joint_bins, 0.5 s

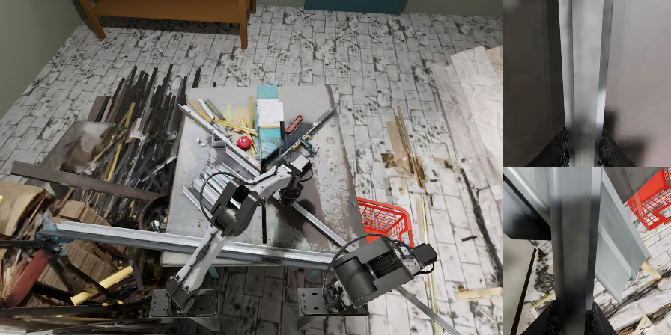R joints -67 78 26 -29 -2 -113, 81 -418 39, 8 -14 -99, 70 -70 16, 20. L joints -43 144 115 -52 2 -89, 371 -128 27, 9 -13 -99, 70 -70 16, 20. Camera -145 0 1046, 55 2 -83, 0 -100 -2

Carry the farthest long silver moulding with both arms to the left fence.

128 128 128 130 129 125 0 128 128 128 127 128 128 0
